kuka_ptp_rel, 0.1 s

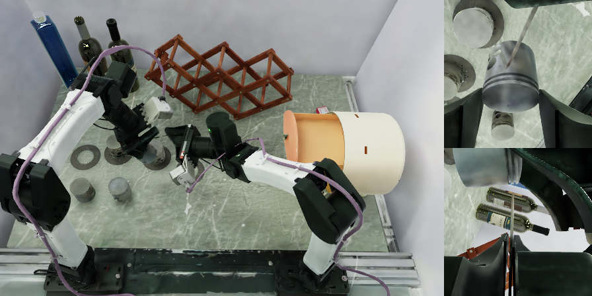R joints 42 102 61 21 -34 -108, 342 94 204, 21 94 -28, -5 30 95, 2. L joints -17 101 95 -73 20 45, 316 179 178, 7 -38 -92, -89 -43 11, 58. Camera -150 -23 944, 52 -3 -85, 0 -100 4

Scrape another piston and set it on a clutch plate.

R: GRIP(0.0)
L: PTP_REL {A1 -0.32, A2 -1.04, A3 -1.08, A4 0.04, A5 0.04, A6 7.20}
L: GRIP(16.9)
